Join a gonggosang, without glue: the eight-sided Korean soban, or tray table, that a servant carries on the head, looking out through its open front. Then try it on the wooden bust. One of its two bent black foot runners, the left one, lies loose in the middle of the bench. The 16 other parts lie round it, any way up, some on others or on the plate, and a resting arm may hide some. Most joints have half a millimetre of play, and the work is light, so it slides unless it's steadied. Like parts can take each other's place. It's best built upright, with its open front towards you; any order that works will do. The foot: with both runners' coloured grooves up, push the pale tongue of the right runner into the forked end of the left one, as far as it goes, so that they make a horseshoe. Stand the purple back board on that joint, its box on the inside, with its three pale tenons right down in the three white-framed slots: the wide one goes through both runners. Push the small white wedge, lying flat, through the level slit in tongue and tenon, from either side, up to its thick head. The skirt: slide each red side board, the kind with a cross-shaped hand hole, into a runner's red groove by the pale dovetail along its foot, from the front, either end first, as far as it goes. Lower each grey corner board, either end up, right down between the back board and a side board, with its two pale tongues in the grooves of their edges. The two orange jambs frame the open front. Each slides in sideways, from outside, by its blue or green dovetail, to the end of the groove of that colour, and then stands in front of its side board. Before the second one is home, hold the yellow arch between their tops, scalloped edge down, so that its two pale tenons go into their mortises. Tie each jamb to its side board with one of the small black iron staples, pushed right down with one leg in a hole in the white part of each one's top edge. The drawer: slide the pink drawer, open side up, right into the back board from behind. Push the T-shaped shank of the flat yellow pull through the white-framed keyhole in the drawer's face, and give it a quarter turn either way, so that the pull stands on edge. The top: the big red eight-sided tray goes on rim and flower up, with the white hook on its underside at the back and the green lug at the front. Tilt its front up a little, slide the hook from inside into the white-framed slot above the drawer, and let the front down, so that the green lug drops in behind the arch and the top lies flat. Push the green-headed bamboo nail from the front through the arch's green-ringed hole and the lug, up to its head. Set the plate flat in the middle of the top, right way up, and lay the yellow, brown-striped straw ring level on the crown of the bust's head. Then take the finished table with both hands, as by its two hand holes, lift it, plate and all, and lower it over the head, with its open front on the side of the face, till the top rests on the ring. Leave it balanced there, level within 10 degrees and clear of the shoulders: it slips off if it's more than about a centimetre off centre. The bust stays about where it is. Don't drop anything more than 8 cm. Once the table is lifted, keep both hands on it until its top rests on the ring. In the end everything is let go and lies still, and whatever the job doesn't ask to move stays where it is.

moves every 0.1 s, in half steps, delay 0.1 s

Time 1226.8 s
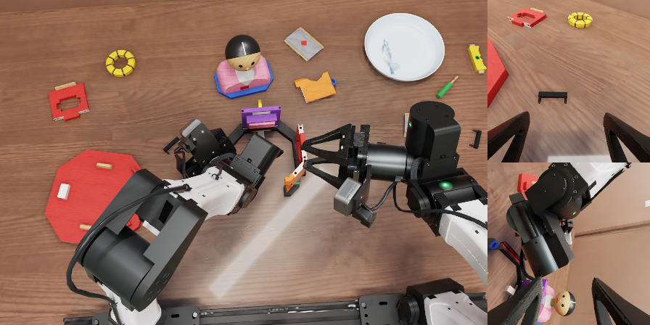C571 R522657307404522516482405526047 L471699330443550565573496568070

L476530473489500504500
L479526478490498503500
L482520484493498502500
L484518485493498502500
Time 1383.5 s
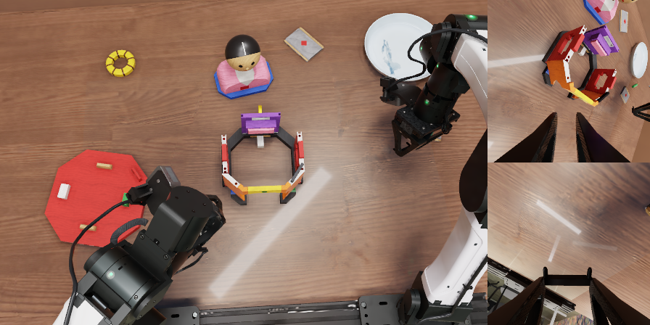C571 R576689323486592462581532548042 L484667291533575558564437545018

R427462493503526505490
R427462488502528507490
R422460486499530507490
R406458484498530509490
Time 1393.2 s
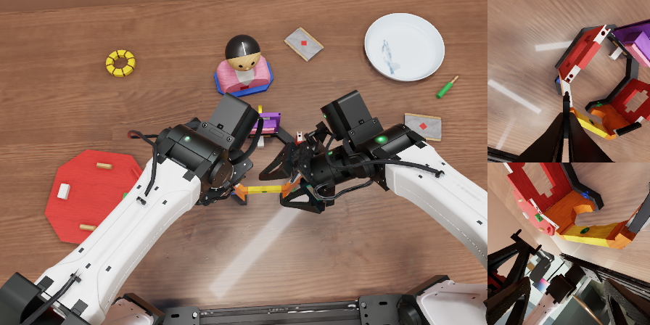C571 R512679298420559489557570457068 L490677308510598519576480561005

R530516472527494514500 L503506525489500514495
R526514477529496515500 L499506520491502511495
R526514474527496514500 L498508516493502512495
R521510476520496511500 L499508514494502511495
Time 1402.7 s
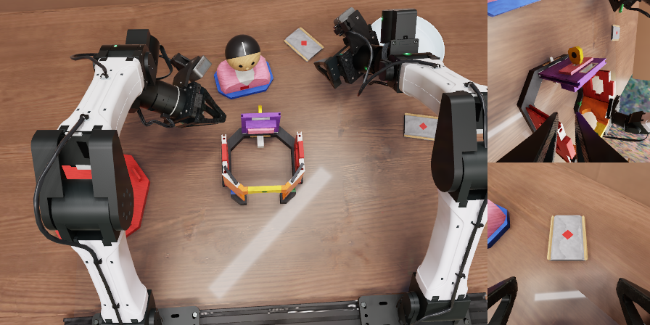C571 R546700384445563555571500571092 L486683338580560493558421480017

R495516506 L511484534533528465500
R497508508 L509484527532520472500
R498496509 L508484522526514477500
R499490507 L506486515519510482500
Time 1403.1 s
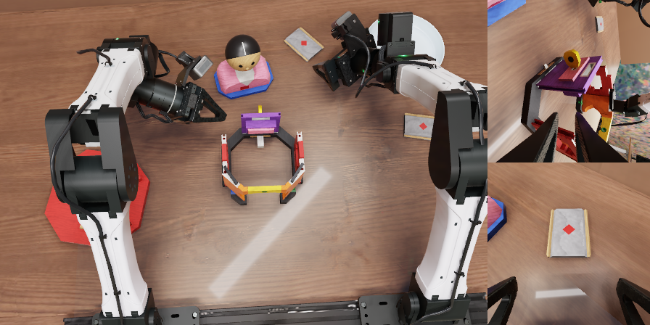C571 R545703385445564554571500571092 L486686340586549486542416467017

R500494503 L505490517515506484500
L504492514512506484500
L504488514510504487500
L503484515510502490500
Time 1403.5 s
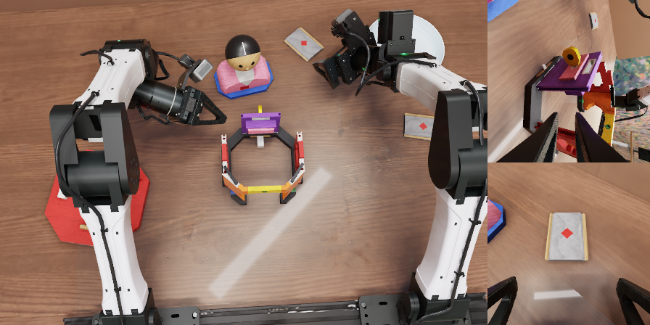C571 R545702385445563555570499571092 L485688339588545484536415463017

L505478517509500492500
L503476518509500492500
L505478517506498492500
L503478515506498492500
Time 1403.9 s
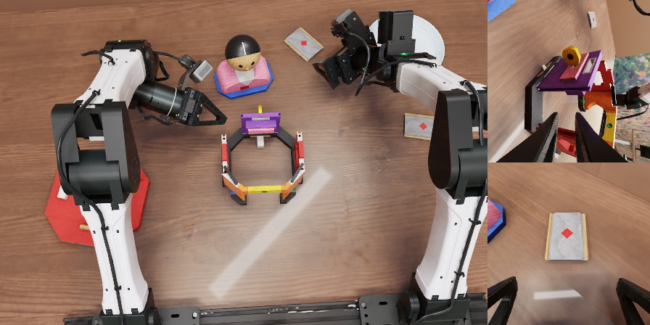C571 R545702385445563555570499571092 L486689339588544483535415461017

L503482512504498495500
L501488508
L502494504
hold
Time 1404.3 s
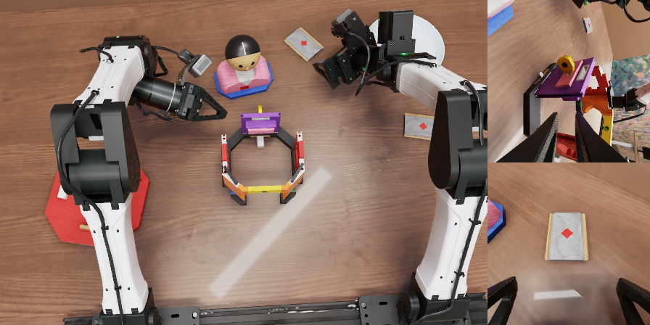C571 R545702385445563555570499571092 L486686341590542485533415459017

hold
hold
R488510511
R478520521
R478522521
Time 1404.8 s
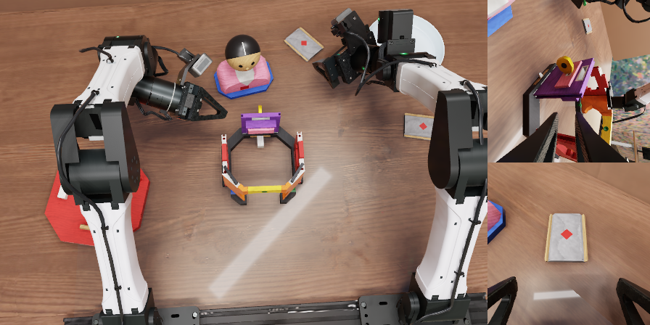C571 R545702386445563555570499571092 L486686341590542485533415459017

R478530515
R482526516
R484522518
R485520516
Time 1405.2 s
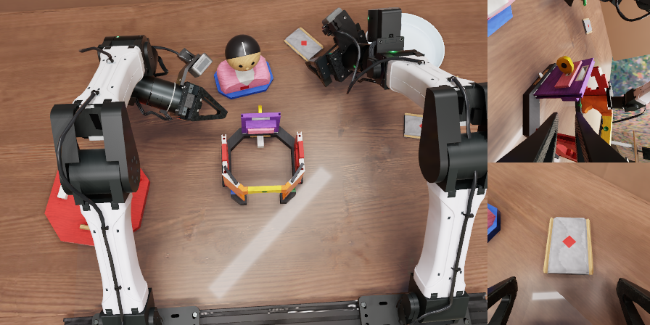C571 R541705389445563554569498572092 L486686341590542485533415459017

R487520513
R487520513
R488518511
R488518511
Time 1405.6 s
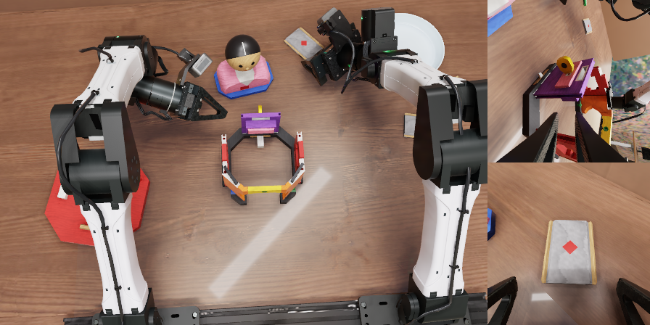C571 R539707390445563554569498572092 L486686341590542485533415459017

R490518513
R491516511
R495514506
R496510505
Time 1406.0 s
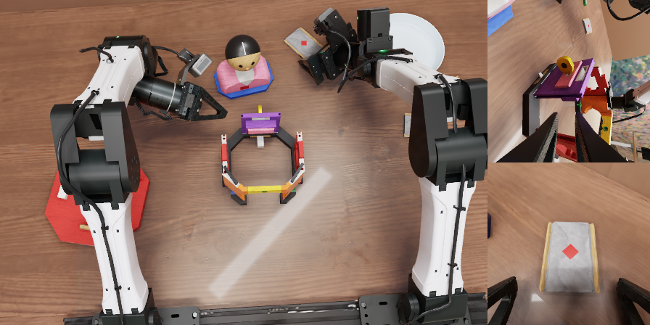C571 R538708392445564554569498572092 L486686341590542485533415459017

R499508504
R499508504
R498508503
R499508502
R499506502
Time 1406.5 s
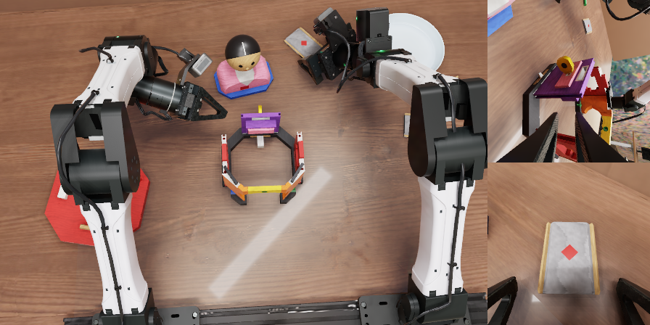C571 R537709392445563555570499572092 L486686341590542485533415459017

hold
hold
hold
hold
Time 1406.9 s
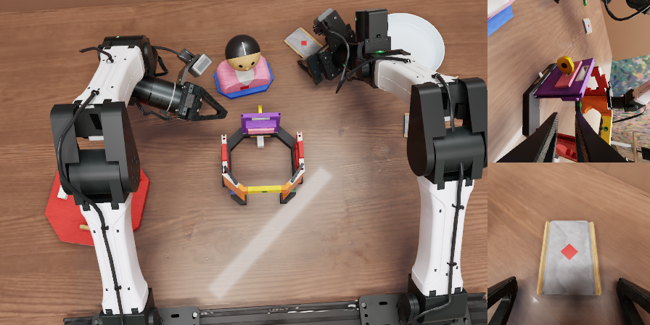C571 R537710392446564555570499571092 L486686341590542485533415459017

R500500500500498500460
R500500500500498500460
R500500500500498500460
R500502497500498500460
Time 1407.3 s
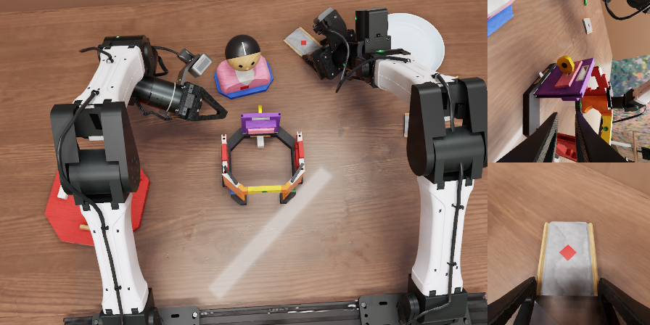C571 R537709392446563555570499571058 L486686341590542485533415459017

R500500497500498500460
R500502497500498500460
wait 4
R500476497
R500452497
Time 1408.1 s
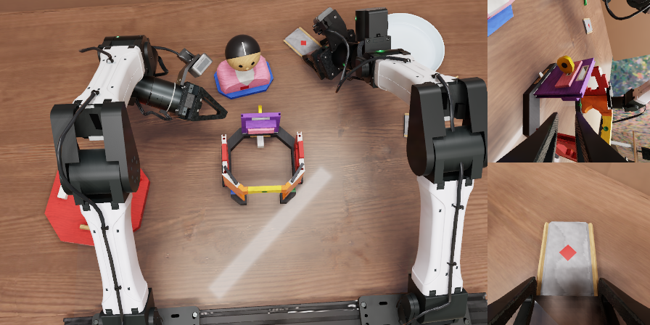C571 R537709392445563555570499571058 L486686341590542485533415459017

R501434498
R501418498
R500416497510492490490
R497412500515484481490
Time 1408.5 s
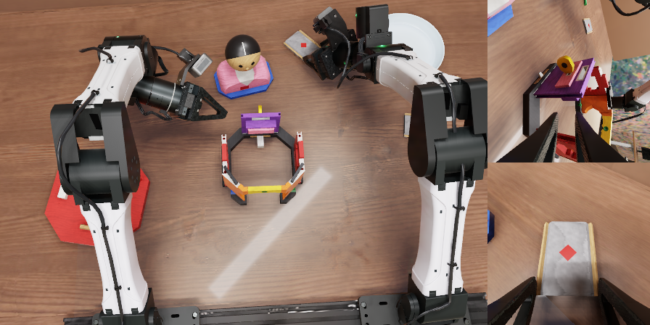C571 R537708390445567550570503572058 L486686341590542485533415459017

R497404498519476469490
R495396496523472465490
R493388492527470460490
R492386488526468457490
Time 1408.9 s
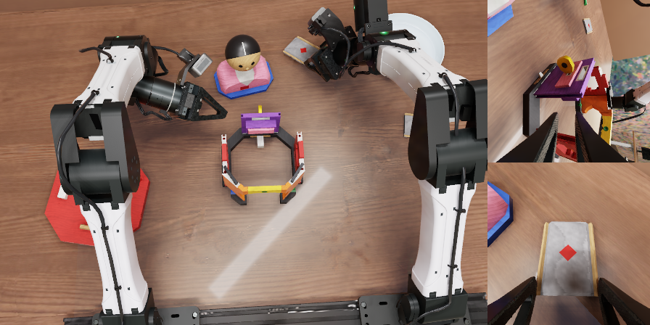C571 R537704386449576541560497580058 L486686341590542485533415459017

R491388483525468456490
R491390480525466456490
R493392474524468457490
R492392471524468457490
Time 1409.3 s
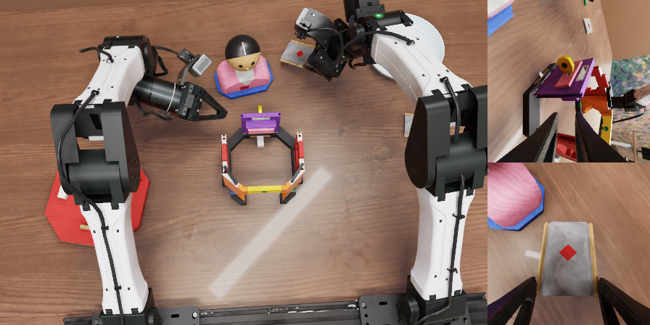C571 R533696380458585533542486590058 L486686341590542485533415459017

R493392467522468456490
R492392465522468456490
R491392463524468457490
R494394459524468457490
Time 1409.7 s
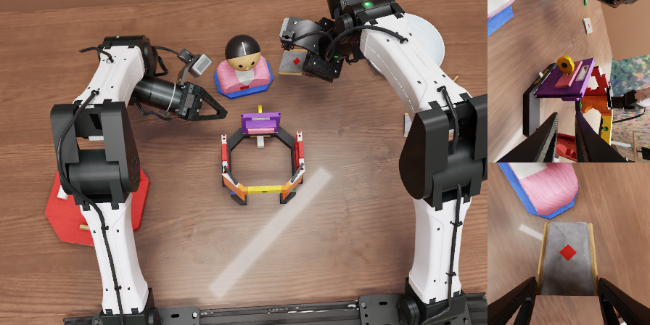C571 R530689373470591527523480595058 L486686341590542485533415459017

R496398456522470456490
R496400456521470458490
R496404456519470457490
R498406458519470457490
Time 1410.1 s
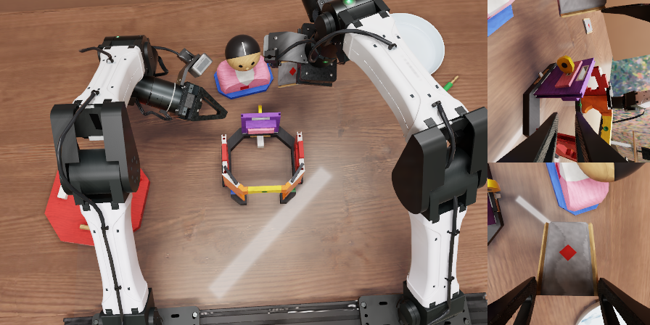C571 R526680362486596523497476597058 L486686341590542485533415459017

R498408458521470458490
R499410456521470458490
R501414457521470458490
R502418458520470459490
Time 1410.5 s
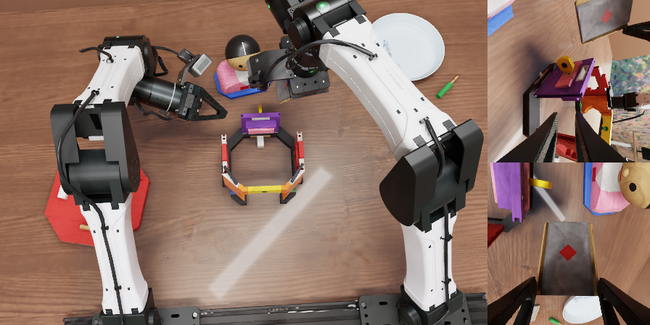C571 R522674353501598522477479595058 L486686341590542485533415459017

R504424463520472459490
R506428464520472459490
R509442463517472460490
R514458460512472456490
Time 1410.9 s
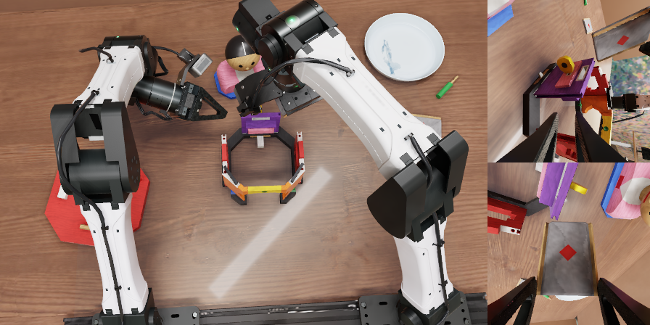C571 R518670344519595525454486588058 L486686341590542485533415459017

R520462475512480469490
R520468478512478466490
R521472473510476462490
R519472477509480469490
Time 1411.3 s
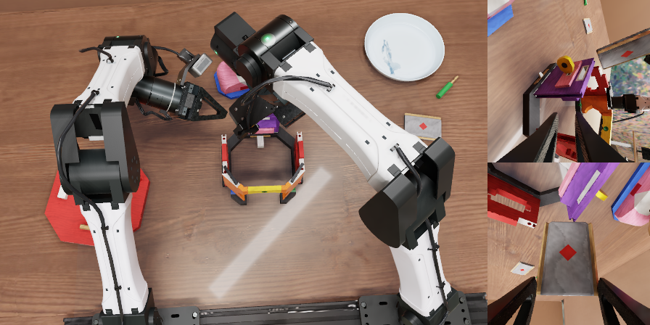C571 R517669339530591529441494580058 L486686341590542485533415459017

R512476482511478470490
R516480487514480470490
R516480490514480470490
R515480491513482474490
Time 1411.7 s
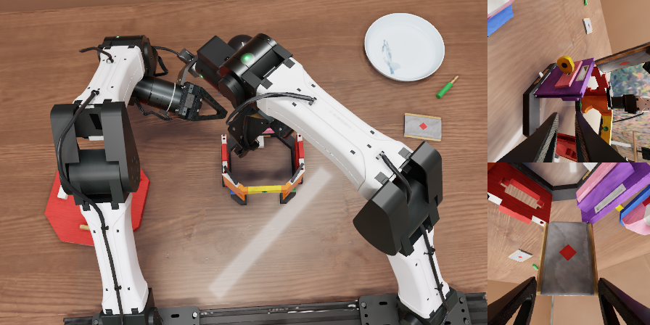C571 R516671335539586534432502573058 L486686341590542485533415459017

R516482492510484475490
R519484492506486479490
R517484498508492486490
R512484504509498495490
